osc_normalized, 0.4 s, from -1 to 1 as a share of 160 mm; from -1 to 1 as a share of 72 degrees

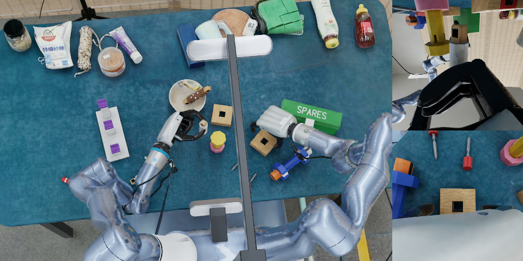R 354 -188 44, -24 24 -94, 70 71 0, 77, tips -10 79 132, -22 142 146, -25 79 89, -39 79 74, -58 82 68. L 386 2 107, -2 -100 5, 100 -2 7, 23, tips 3 97 119, 24 116 143, 24 77 86, 39 75 74, 56 75 66. Camera -133 70 1474, 35 -3 -94, -8 -100 0

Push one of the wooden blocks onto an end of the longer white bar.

[-0.006, 0.008, -0.104, 0.000, 0.000, 0.000, -0.65, 0.000, 0.000, 0.000, 0.000, 0.000, 0.000, 0.000, 0.000, 0.000, 0.000, 0.000, 0.000, 0.000, 0.000, 0.000, 0.000, 0.000, 0.000, 0.000, 0.000, 0.000, 1.00, 0.000, 0.000, 0.000, 0.000, 0.000, 0.000, 0.000, 0.000, 0.000, 0.000, 0.000, 0.000, 0.000, 0.000, 0.000]
